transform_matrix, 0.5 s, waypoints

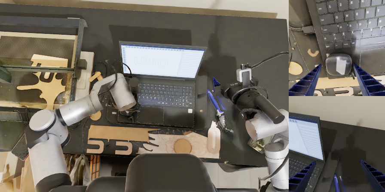R 447 -317 218, 80 22 -56, 25 -97 -2, 103. L 342 99 54, 0 0 -100, -20 -98 0, 75. Camera 158 15 1105, 23 0 -97, -1 -100 0
right matrix: 0.549 0.250 0.798 0.447 0.123 -0.968 0.218 -0.317 0.827 -0.022 -0.562 0.218; gripper: 0.103
left matrix: 0.981 -0.196 0.002 0.342 -0.196 -0.981 -0.003 0.099 0.002 0.003 -1.000 0.054; gripper: 0.075

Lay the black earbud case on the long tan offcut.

left matrix: 0.981 -0.193 0.002 0.341 -0.193 -0.981 -0.002 0.099 0.002 0.002 -1.000 0.047; gripper: 0.044
